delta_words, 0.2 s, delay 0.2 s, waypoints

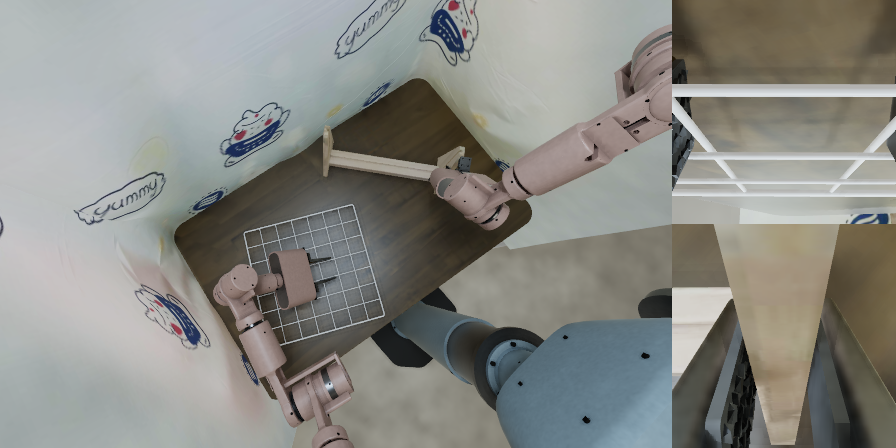R 320 821 299, 10 82 56, 99 0 -17, 13. L -28 932 31, 68 71 18, -26 0 97, 52. Camera 961, 0 98 18, 100 0 0

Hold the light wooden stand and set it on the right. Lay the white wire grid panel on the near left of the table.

R right 1 down 8 near 1 tipaway 0 close 13 L down 1 tipnear 1 close 41
